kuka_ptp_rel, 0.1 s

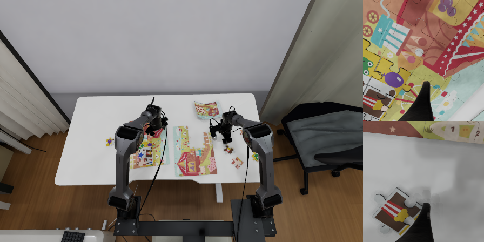R joints 16 130 -80 0 44 -82, 384 -192 31, -2 -1 -100, 99 15 -2, 73. L joints -16 130 -89 4 53 -58, 414 193 56, -1 1 -100, 64 -77 -2, 66. Camera -142 33 1144, 50 2 -87, -1 -100 -2

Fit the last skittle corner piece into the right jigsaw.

R: PTP_REL {A1 -0.80, A2 -0.16, A3 0.10, A4 0.04, A5 0.05, A6 -0.90}
R: GRIP(73.8)
L: PTP_REL {A1 1.20, A2 0.12, A3 -0.09, A4 -0.12, A5 0.12, A6 3.39}
L: GRIP(67.0)
